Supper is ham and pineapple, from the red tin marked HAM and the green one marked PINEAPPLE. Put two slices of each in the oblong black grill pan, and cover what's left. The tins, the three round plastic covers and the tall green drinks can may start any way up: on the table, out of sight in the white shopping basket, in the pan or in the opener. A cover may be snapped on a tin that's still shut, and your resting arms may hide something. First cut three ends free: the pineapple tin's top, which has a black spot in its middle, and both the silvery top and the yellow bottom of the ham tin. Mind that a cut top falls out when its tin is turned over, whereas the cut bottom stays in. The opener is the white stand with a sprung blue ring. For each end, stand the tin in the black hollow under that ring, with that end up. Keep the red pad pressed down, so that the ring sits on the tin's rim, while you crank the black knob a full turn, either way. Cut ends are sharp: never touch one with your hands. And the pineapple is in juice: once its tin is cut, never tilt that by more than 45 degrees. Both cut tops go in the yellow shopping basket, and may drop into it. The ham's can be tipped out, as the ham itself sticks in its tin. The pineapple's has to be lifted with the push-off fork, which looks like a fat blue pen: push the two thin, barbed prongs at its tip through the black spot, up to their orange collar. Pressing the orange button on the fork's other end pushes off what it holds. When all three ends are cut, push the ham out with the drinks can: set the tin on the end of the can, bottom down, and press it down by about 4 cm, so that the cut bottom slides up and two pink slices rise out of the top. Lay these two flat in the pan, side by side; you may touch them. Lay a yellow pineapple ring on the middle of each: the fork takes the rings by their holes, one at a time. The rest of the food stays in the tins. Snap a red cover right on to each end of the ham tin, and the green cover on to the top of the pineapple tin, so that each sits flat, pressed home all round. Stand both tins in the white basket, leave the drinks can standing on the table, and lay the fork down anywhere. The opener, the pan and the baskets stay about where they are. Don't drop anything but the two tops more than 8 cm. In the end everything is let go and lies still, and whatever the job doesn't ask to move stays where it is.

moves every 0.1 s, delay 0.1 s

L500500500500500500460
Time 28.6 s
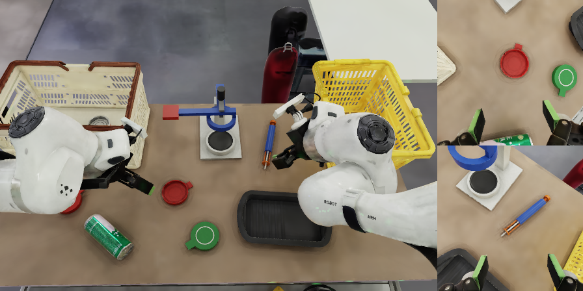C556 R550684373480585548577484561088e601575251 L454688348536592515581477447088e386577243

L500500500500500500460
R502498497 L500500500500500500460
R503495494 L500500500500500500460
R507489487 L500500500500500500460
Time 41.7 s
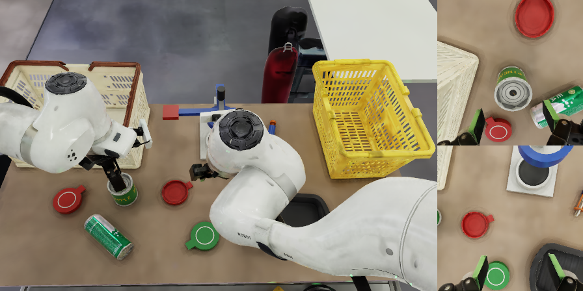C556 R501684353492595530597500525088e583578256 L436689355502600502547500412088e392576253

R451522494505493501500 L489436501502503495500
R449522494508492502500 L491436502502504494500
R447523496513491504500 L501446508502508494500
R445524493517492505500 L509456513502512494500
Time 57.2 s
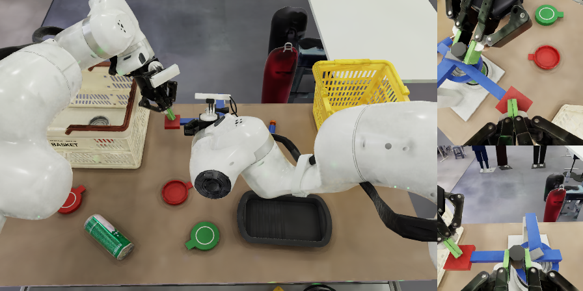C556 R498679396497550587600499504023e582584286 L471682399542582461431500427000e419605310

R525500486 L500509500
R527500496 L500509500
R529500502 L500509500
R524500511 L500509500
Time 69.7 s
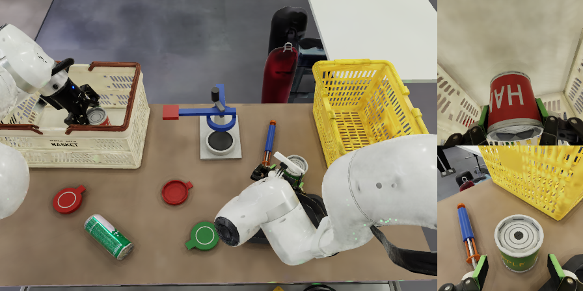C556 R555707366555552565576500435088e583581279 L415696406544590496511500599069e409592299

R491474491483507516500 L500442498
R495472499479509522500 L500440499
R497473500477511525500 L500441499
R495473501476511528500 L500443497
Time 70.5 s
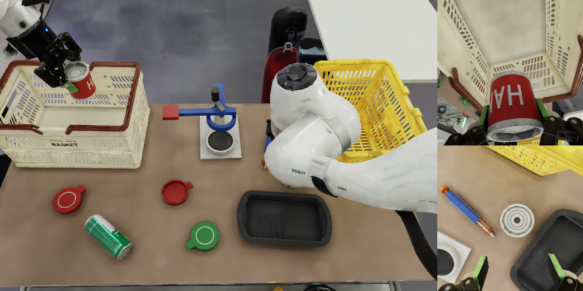C556 R550684364510599507553500415088e595575261 L416651402540591493518500598069e403585288

R494477501487508525500 L517486464504524512490
R495486499492505517500 L519493458505526512490
R495490500495502511500 L518495458507527512490
R497497500498501504500 L518496458509527511490
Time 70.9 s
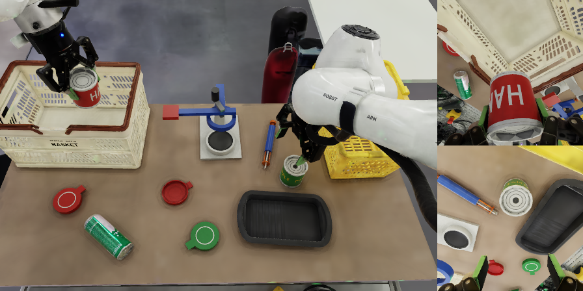C556 R548676365479597490544500410088e597575262 L425646388520597487552500585069e401580278

R498499500 L519495458510527510490
L520499465511528508490
L522502471512528507490
L526510484512529506490
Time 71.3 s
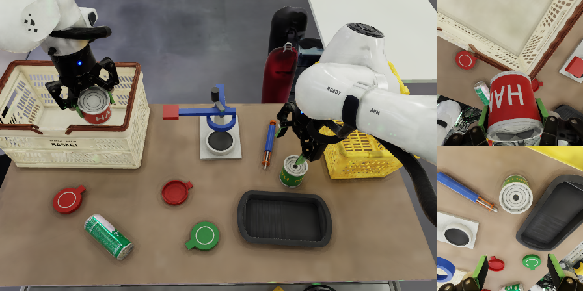C556 R548675365477597489543500410088e597575263 L435644372503600497583500556069e392577263

L528514493512530505490
L531518503512531503490
L533519505512532501490
L533520506512532499490
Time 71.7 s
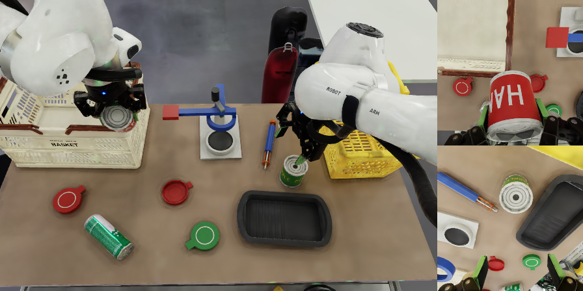C556 R548675365477597489543500410088e597575263 L448651370498599514599500512069e389576258

L533520506511531498490
L534520507511531497490
L535519507511532496490
L535520507510532494490
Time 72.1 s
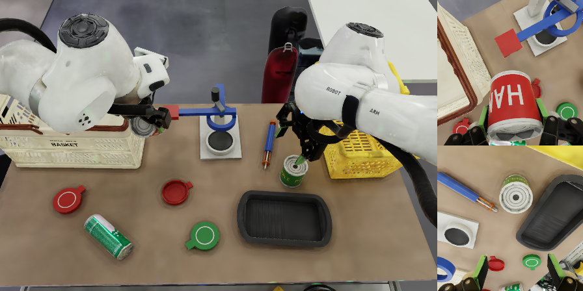C556 R548675365477597489543500410088e597575263 L463659373510595528593500464069e389577258

L535520506509532492490
L534518507508530491490
L533518506506528491490
L530516505505525492490
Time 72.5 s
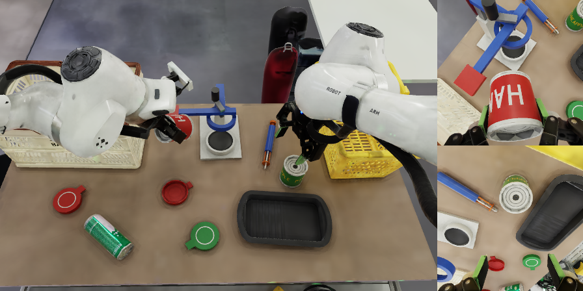C556 R548675365477597489543500410088e597575263 L477668376533589531568500426069e392577263

L527514504505522492490
L524515501504517491490
L523517499504514490490
L521518497504510489490
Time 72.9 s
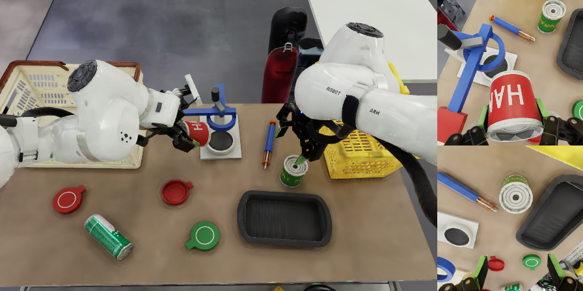C556 R548675365477597489543500410088e597575263 L487675377551583524543500410069e400578269

L519519496504507489490
L517521494504504489490
L516522492504502488490
L517525489505500487490
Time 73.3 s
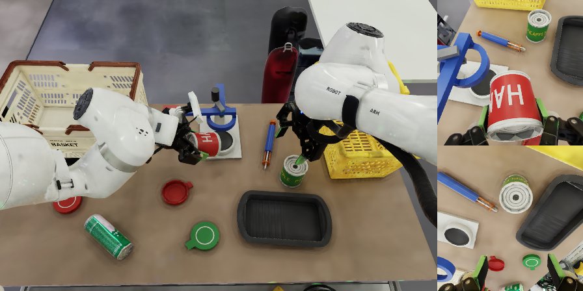C556 R548675365477597489543500410088e597575263 L494684374564573523534500406069e411579270

L518528487505500485490
L519533486505499484490
L520536486506499483490
L517535488506499486490
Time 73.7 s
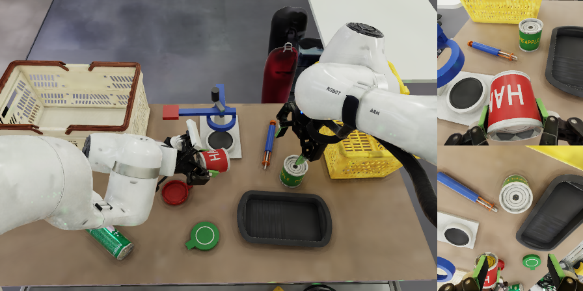C556 R548675365477597489543500410088e597575263 L502698368578556528535499406069e423583272

L514531491504499488490
L507520497502499494490
L503513500502500497490
L502505501
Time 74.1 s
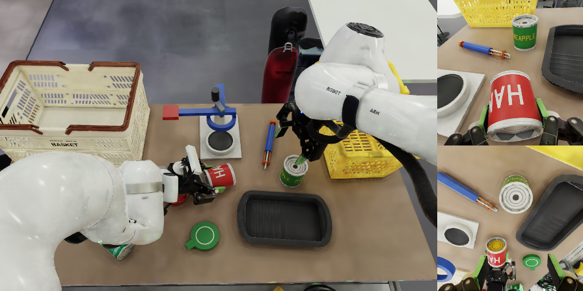C556 R548675365477597489543500410088e597575263 L506710365584545532535500407069e434589274

L502504501
L501503500
L501503500
L500503499
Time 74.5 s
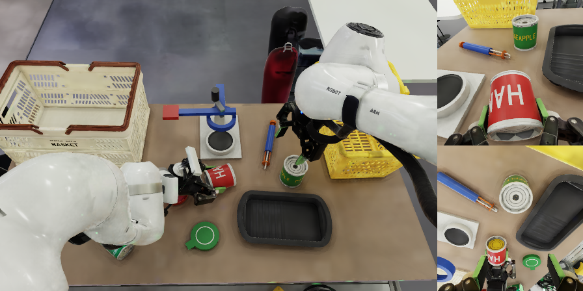C556 R548675365477597489543500410088e597575263 L507711365584543532535500406069e436590275

L500503499
L500503499
L500503499
L500503499
L500503499
R493504501500501501500 L500503499500500501519
R486508501500501502500 L500503499500500501519
R469518503499502505500 L500503499500500501519
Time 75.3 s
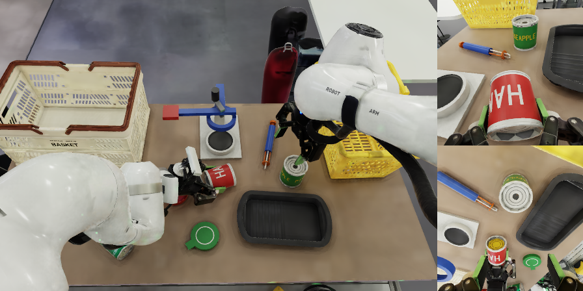C556 R546676365477597489543500410088e597576264 L506711365584544532535500406072e436590275

R458526505498503506500 L501500500500500499512
R447533508497503507500 L497495500
R442534509497504508500 L493494498
R446530508497504508500 L486488494
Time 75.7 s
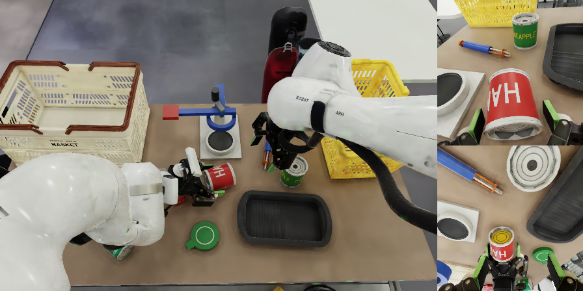C556 R528687365468594486539500408088e593577273 L506711365584544532536500407088e435589275

R454526507498503507500 L480484493e475485493
R469516505499502505500 L475477493499502502500e464481493
R480511504500501503500 L474474494498504504500
R492504502 L478468503497508509500
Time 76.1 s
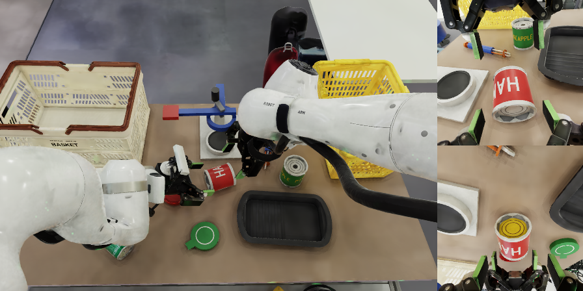C556 R512697366460590485536500407088e587581283 L498704363584545531534500406088e425584273

R496501502 L481465508497512512500
R499500502 L486466514496514514500
L489468515496514514500
L488468518497516517500
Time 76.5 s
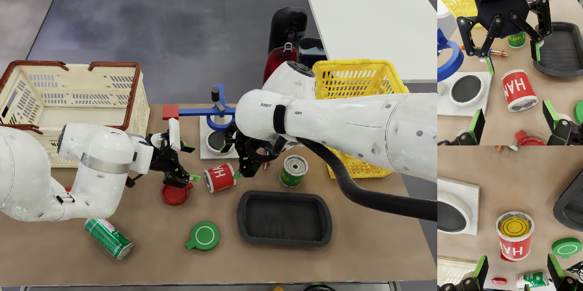C556 R511697366460590485536500407088e587582284 L491690367579559515518501402088e409579271

L488463519498517518500
L486459523499519519500
L485458526500520519500
L487465531501521516500
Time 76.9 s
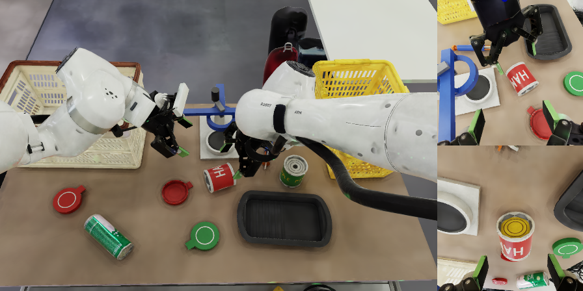C556 R510697367459590485536500407088e587582284 L485674375563577495491501400088e409580274

L488470534502523513500
L483483537501526505500
L481490538499527500500e530540557
L481502533497524496500
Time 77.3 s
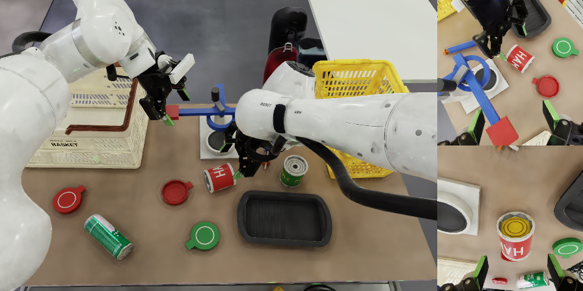C556 R510697367459590485536500407088e587582284 L478664389546586477456500410088e426590286

L483505528496522496500
L491504517497515497500
L494503512498509499500
L499498504500504500500
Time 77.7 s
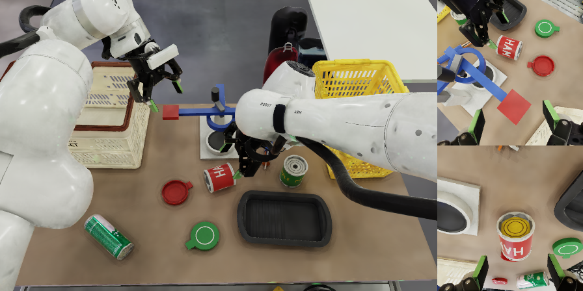C556 R510697367459590485536500407088e587582284 L471668398543582461433500425088e428605307

L500497500
hold
hold
hold
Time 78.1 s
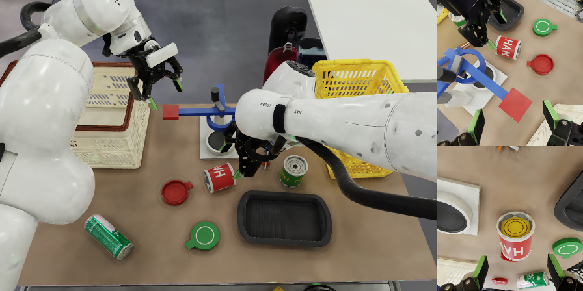C556 R510697367459590485536500407088e587582284 L471667399542582460431500427088e427607309

R497503499 L499500500500500500460
R495506499 L500500500500500500460
R491513498 L500500500500500500460
R489518497 L500500500500500500460
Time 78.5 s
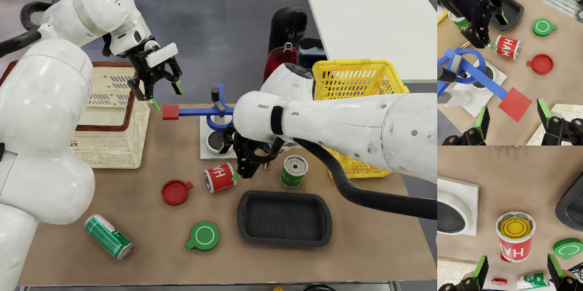C556 R509699366459590485536500407088e586582285 L471667399542582460432500427070e427607309

R487523496 L500500500500500500460
R487524496 L500500500500500500460
R489523497 L500500500500500500460
R490521497 L500500500500500500464
